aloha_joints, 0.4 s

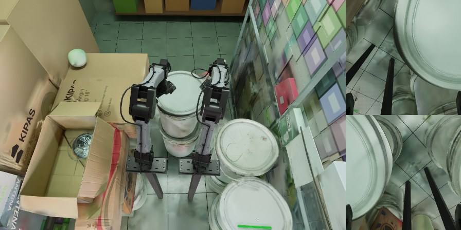R joints -11 114 92 -64 -1 30, 387 -206 1059, 7 1 -100, -65 -76 -5, 97. L joints -10 112 88 -63 0 -50, 375 70 1057, 6 -1 -100, 64 -77 5, 97. Camera -314 -40 2060, 49 4 -87, 5 -100 -2
[-0.168, 1.954, 1.535, -1.097, -0.001, -0.870, 0.99, -0.191, 1.988, 1.600, -1.112, -0.019, 0.517, 0.99]

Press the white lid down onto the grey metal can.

[-0.163, 1.859, 1.479, -1.080, 0.005, -0.866, 1.00, -0.220, 1.901, 1.545, -1.106, -0.029, 0.484, 1.00]
